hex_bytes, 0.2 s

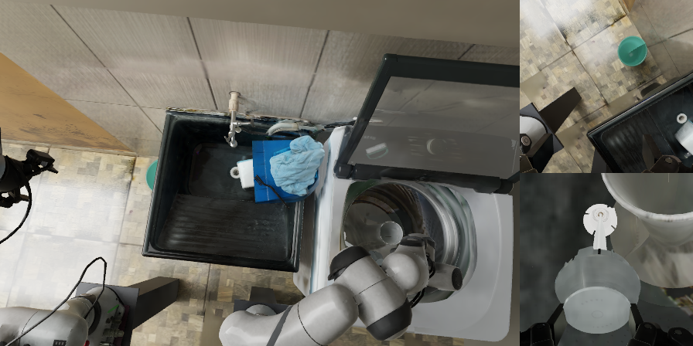R 499 1391 -90, -36 93 5, 93 35 12, 63. L -551 803 149, 0 100 0, 62 -1 79, 88. Camera 1749, 0 98 22, 100 0 0

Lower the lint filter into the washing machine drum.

7F482B88280380E808BBF80580C8007FA809805014
